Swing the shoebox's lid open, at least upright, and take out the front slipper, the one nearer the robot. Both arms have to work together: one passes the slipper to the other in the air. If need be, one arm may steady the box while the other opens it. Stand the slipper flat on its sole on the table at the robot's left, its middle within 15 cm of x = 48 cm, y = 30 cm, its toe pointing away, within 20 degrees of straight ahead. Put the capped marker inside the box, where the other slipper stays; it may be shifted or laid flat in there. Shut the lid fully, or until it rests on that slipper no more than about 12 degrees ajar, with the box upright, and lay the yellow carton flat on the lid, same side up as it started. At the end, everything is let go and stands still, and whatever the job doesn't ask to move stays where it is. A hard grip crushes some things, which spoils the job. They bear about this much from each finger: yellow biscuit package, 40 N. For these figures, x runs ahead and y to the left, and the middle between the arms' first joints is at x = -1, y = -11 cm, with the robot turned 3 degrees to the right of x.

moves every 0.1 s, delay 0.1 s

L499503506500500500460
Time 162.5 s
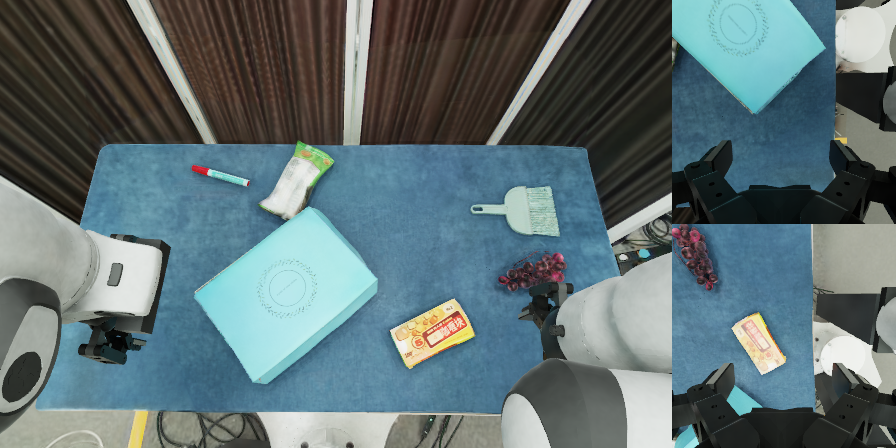C569 R559642259500600497493497400085e550556143 L434640274501600501493501400085e425556155

L498505512500500500460
L494514530500500500460
L491522545499500500463
L486532564498500500472
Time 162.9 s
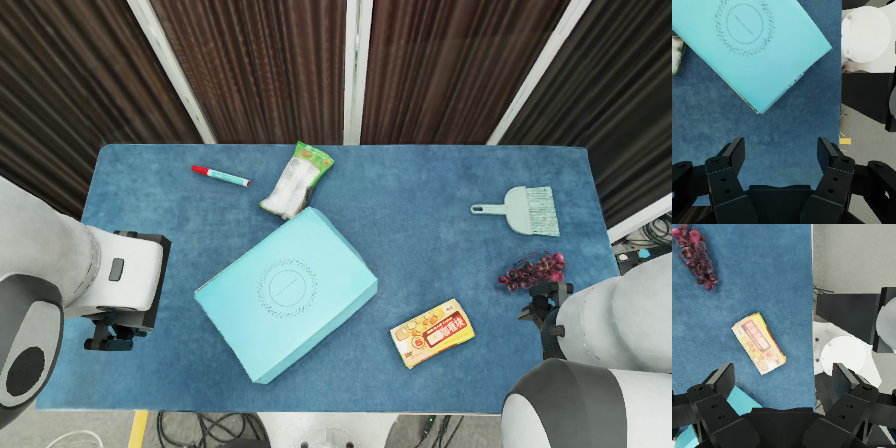C569 R559642259500600497493497400085e550556143 L434641277502600503493503400059e425554159

L483539577497501501481
L480544586496501501490
L479546591496502501500
L479547593496502501500
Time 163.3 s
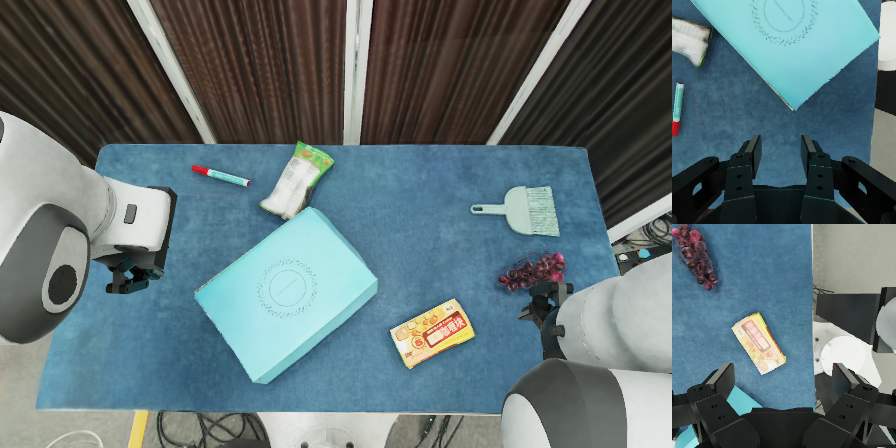C569 R559642259500600497493497400085e550556143 L431649296502600504494504400036e426549180

L480547593496502501500
L482546593497501501500
L483546593
L484547593
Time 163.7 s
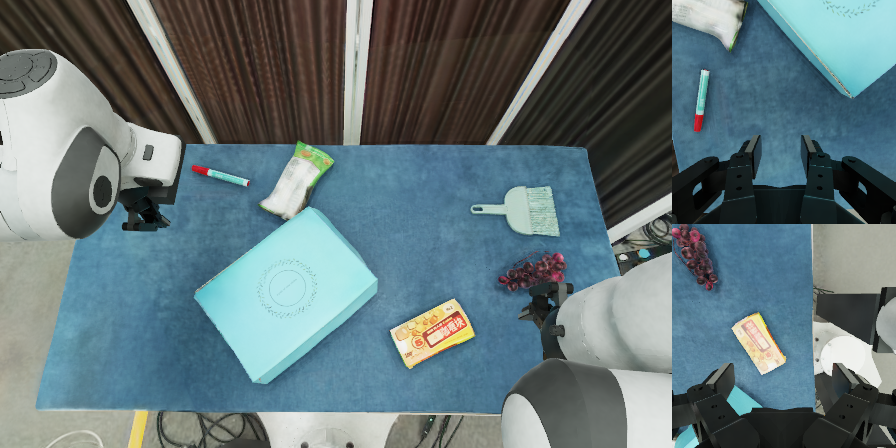C569 R559642259500600497493497400085e550556143 L425661321500600502494502400036e427550210

L485549592
L486555589497507492500
L488560587496513486500
L490562576495517482500
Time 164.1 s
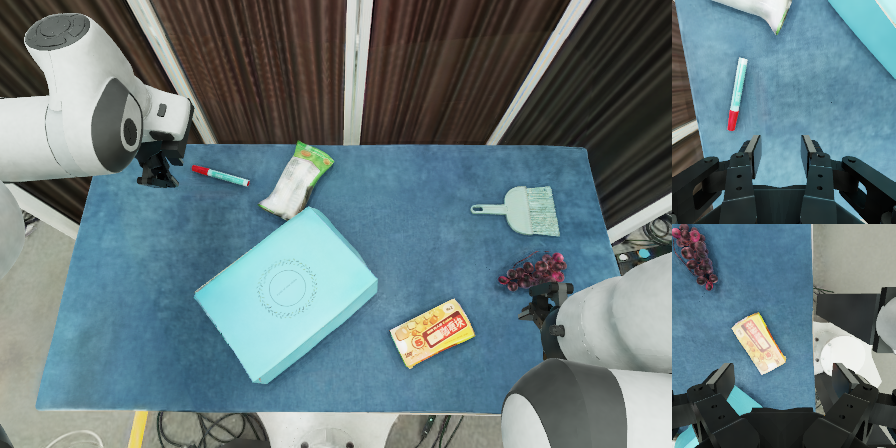C569 R559642259500600497493497400085e550556143 L422673344502600501491502400036e427561235

L492562566494519479500
L496550551495516482500
L500537540497513485500
L504522528499508490500
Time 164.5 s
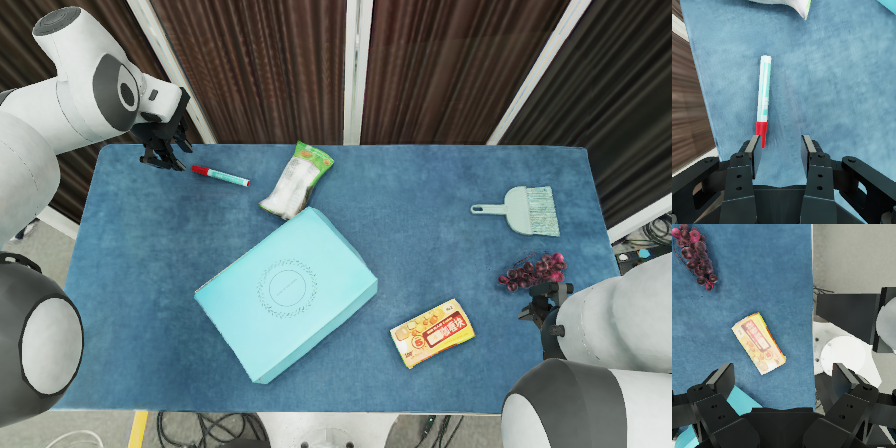C569 R559642259500600497493497400085e550556143 L418689360518598495476499403036e421578254

L507509518499505493500
L507503511499503495500
L506500507499503496500
L505501504500502497500
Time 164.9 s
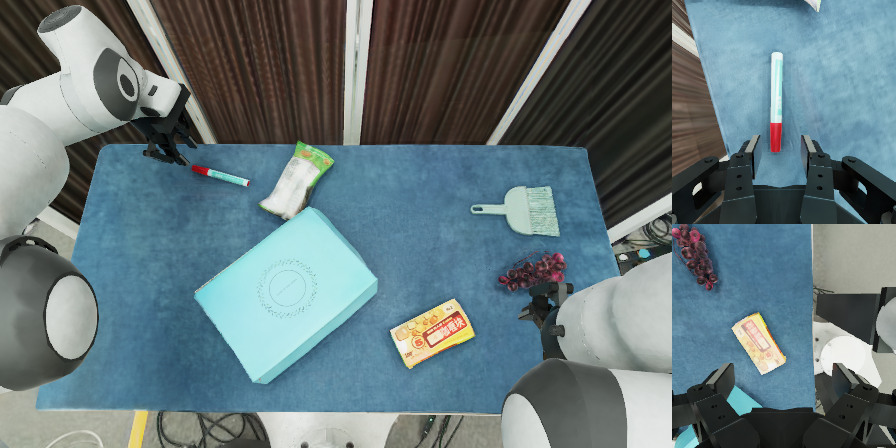C569 R559642259500600497493497400085e550556143 L418692365522597493471500404036e419586259

L504503503499502497500
L503505502
L501505501
L500503501
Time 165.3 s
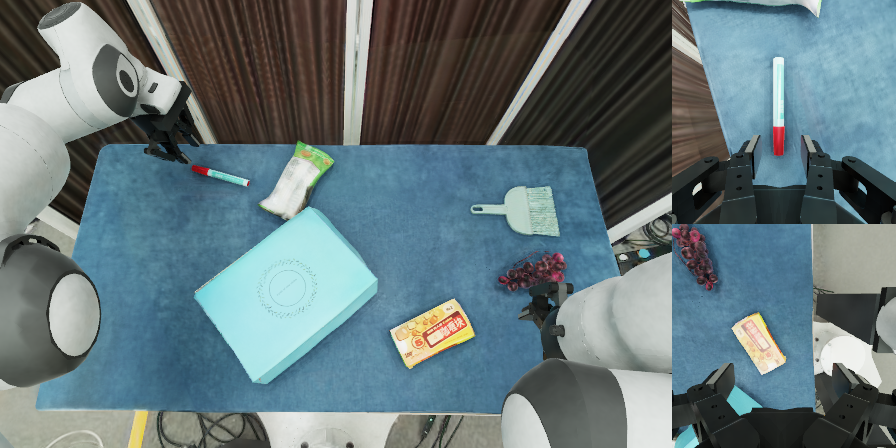C569 R559642259500600497493497400085e550556143 L419692366524597492470500405036e419587260

hold
hold
L501498500
L501498499
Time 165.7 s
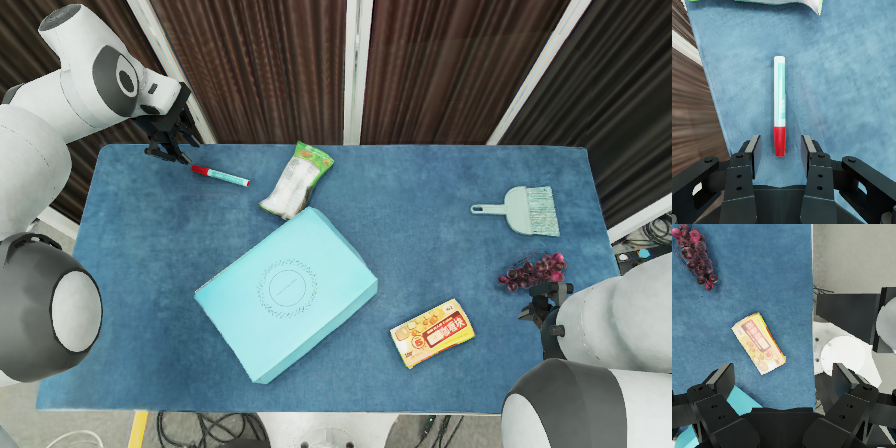C569 R559642259500600497493497400085e550556143 L419693366525597492470500405036e418588260

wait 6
L503505498
L505510497
L513524495
L520538495
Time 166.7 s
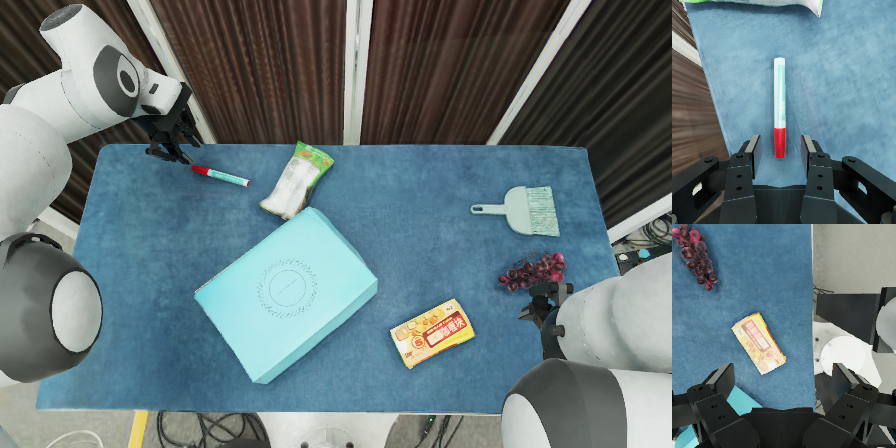C569 R559642259500600497493497400085e550556143 L420694366525596491469499405036e418588261

L522544497
L521546499
L515540500
L509535502502498501500
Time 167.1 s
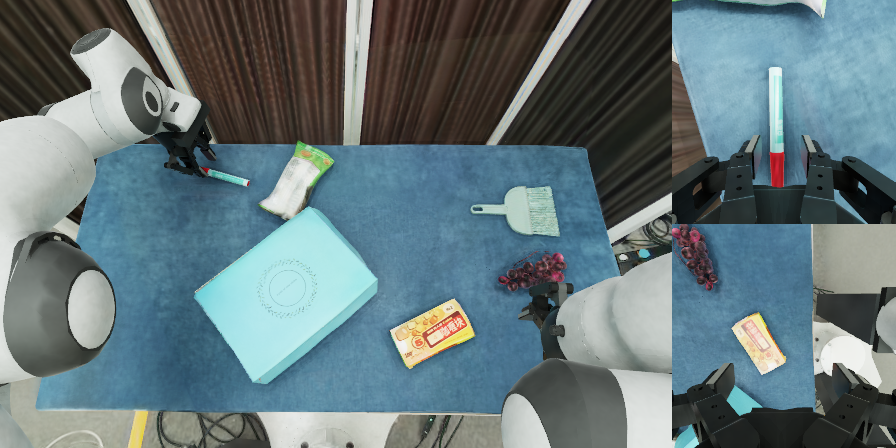C569 R559642259500600497493497400085e550556143 L426705363525596490468498405036e420591262

L505528503502497501500
L503524504502497501500
L502516504502498501500
L502510504502498501500
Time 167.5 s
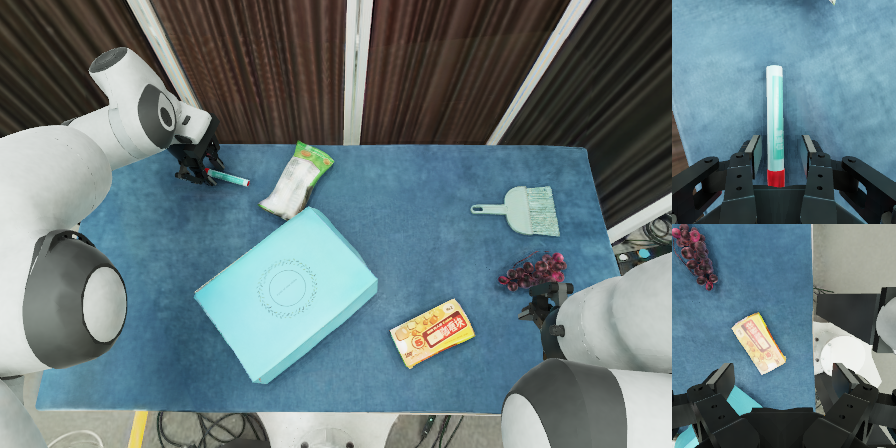C569 R559642259500600497493497400085e550556143 L427713362525596490469498405036e420594264

L502506505502498501500
L502504505502498501500
L502503505502498501500
L502503505502498501500
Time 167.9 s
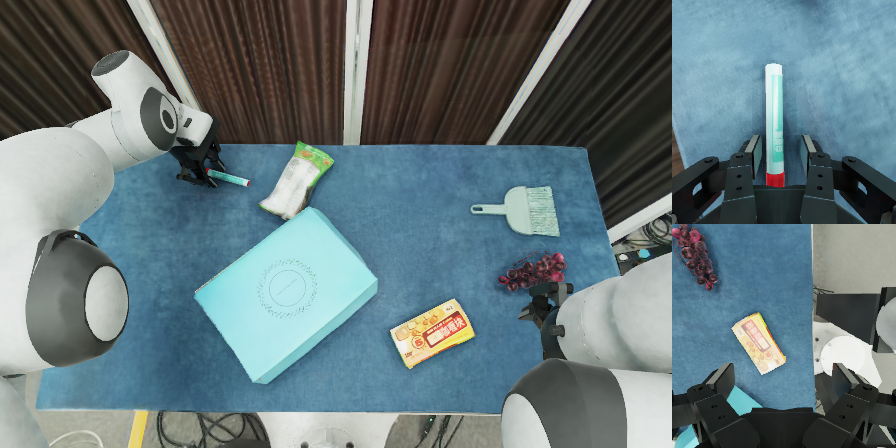C569 R559642259500600497493497400085e550556143 L428714363525596490469498405036e420595264

L501504504
L501504502
L500503500
hold
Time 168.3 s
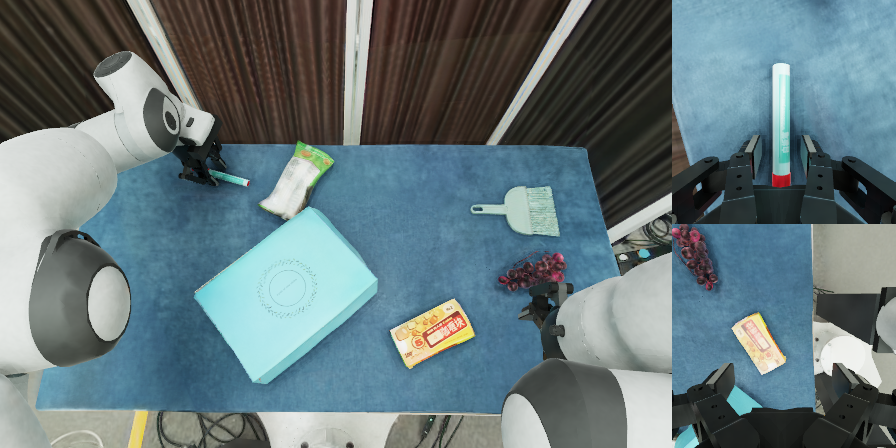C569 R559642259500600497493497400085e550556143 L428714364525597492470500405036e421595265

hold
hold
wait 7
L499501499500500500464
L499501499500500500464
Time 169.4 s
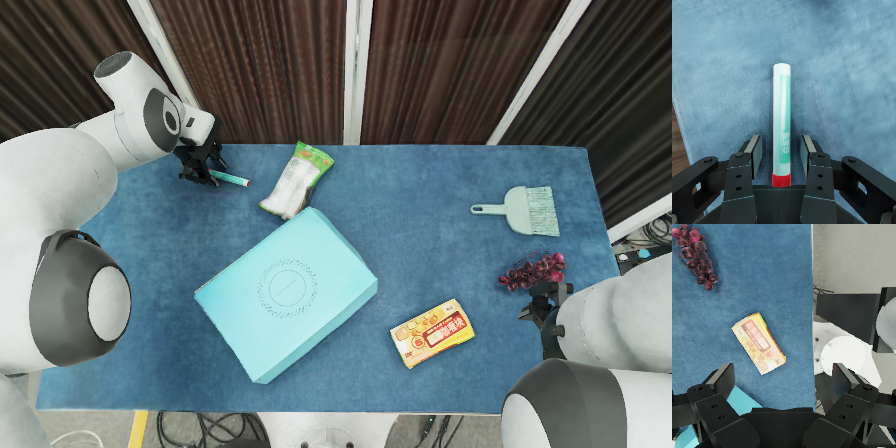C569 R559642259500600497493497400085e550556143 L428714364525597492470500404034e421595265

L499500499500501500467
L500501498500501500476
L501500498500501500485
L501500498500501500485
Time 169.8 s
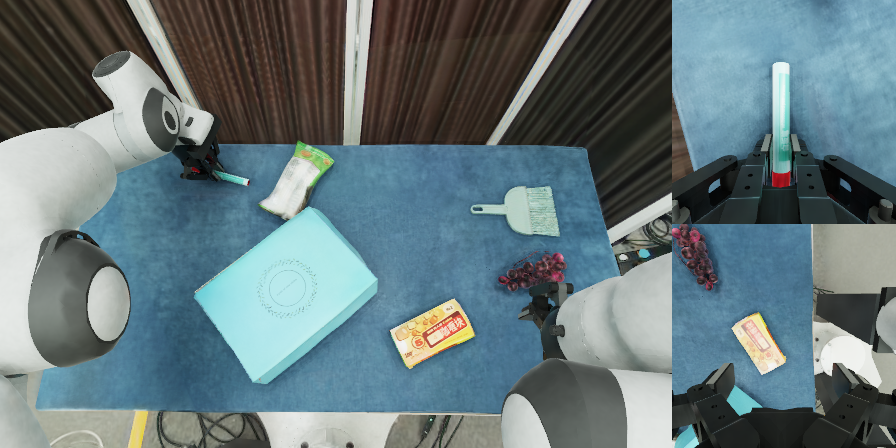C569 R559642259500600497493497400085e550556143 L428714364525597493471500404015e421595264

L500495496500501500485
L499489494
L496474487
L492459481
L484456464
L478456449500500500490
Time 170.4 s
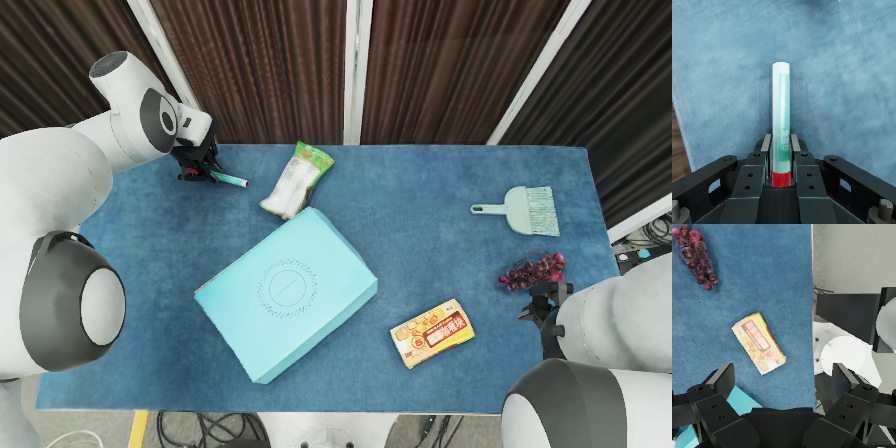C569 R559642259500600497493497400085e550556143 L427711362524597493471500404015e421591262

L471466430500499499490
L468475416
L467481408500499498490
L468483405
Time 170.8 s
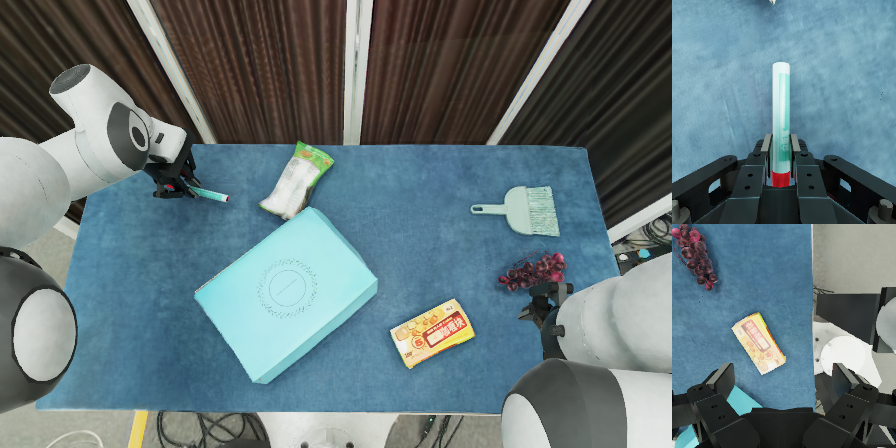C569 R559642259500600497493497400085e550556143 L416705343524597493475499403015e418576251

L470483406501499499490
L471482408
L475481409501499499490
L477482410
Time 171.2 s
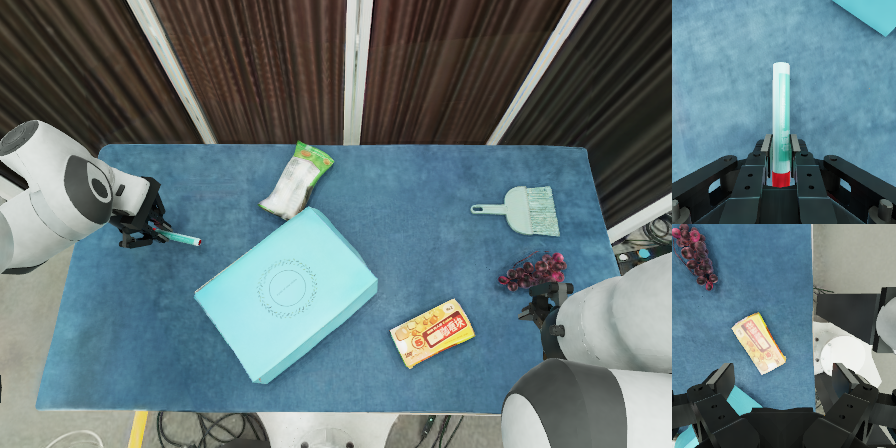C569 R559642259500600497493497400085e550556143 L405705321524597493478498403015e416566240

L490484410502500499490
L502487410
L521491415
L535493419502502499490
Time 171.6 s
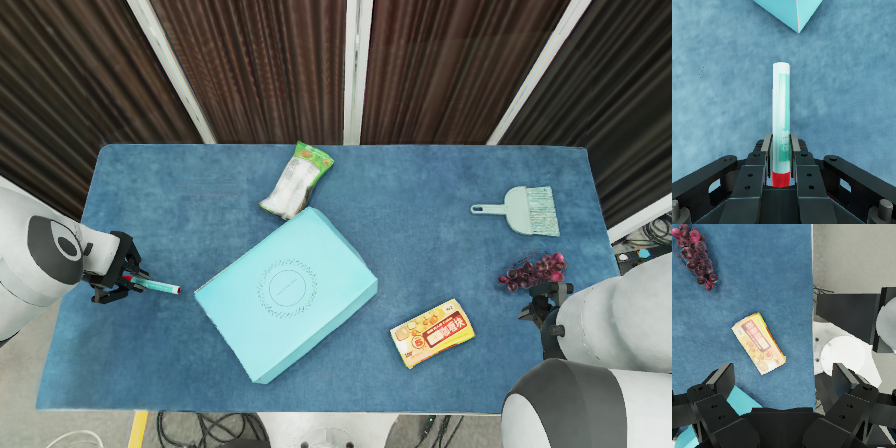C569 R559642259500600497493497400085e550556143 L400705295525597493480498402014e416557227

L537495434503502499490
L535497448503503500490
L527500466503503500490
L520502480503503500490
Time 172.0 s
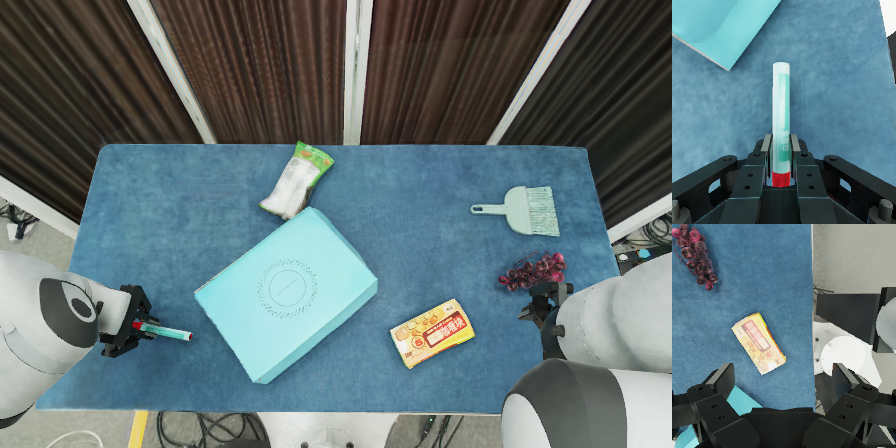C569 R559642259500600497493497400085e550556143 L408707274525597493482498402014e420552217

L514506491502503500490
L511510497502504499490
L509512501502504499490
L508514502501504499490
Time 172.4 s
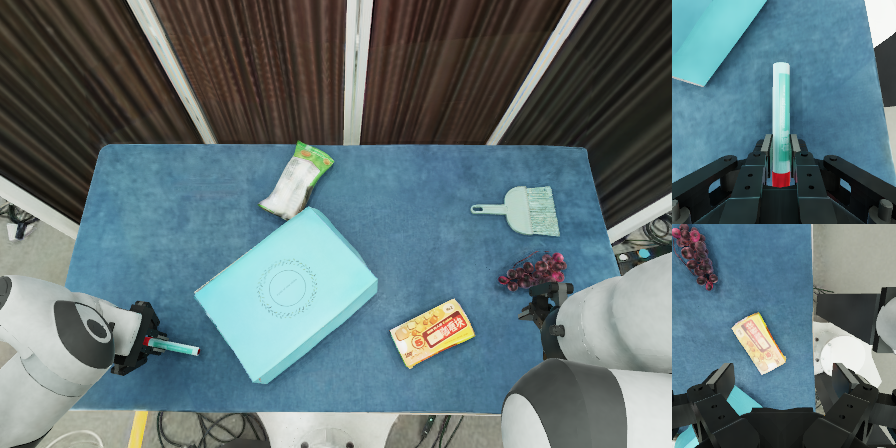C569 R559642259500600497493497400085e550556143 L411709268524597494482499402014e421552216

L507511504501504499490
L507507505501504499490
L506503507501503499490
L506500508501503498490
